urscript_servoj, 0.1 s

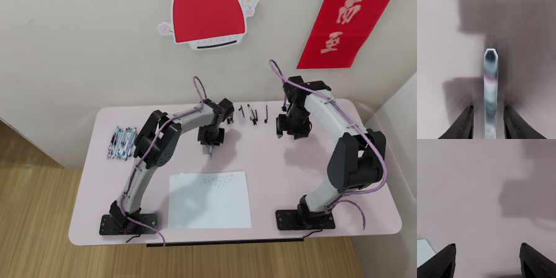R joints 9 93 75 -73 0 16, 278 -269 145, -2 0 -100, -14 -99 1, 54. L joints -43 133 101 -59 0 -36, 319 13 14, -1 1 -100, -13 -99 -1, 25. Camera -160 25 934, 48 0 -88, -2 -100 -1
servoj([0.1505, 1.6247, 1.3157, -1.2823, -0.0012, 0.2865]) # right
rq_move(102) # right
servoj([-0.7495, 2.3289, 1.7683, -1.0300, -0.0020, -0.6219]) # left
rq_move(185) # left

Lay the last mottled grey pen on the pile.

servoj([-0.7501, 2.3412, 1.7528, -0.9998, -0.0004, -0.6132]) # left
rq_move(242) # left
